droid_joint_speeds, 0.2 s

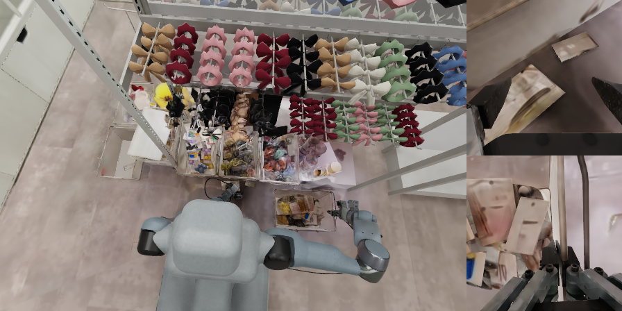R joints -91 7 7 61 72 -20 -39, 219 -661 21, 20 19 -96, 3 -98 -19, 3. L joints 62 -70 30 -86 -27 22 -23, 341 -79 -62, 57 -40 -72, -58 -82 0, 93. Camera 35 -46 1412, 34 1 -94, 9 -100 2

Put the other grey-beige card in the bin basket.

[0.00, 0.00, 0.00, 0.00, 0.00, 0.00, 0.00, 1.00, 0.11, -0.74, -0.01, 0.58, 0.15, -0.40, -0.62, 0.01]
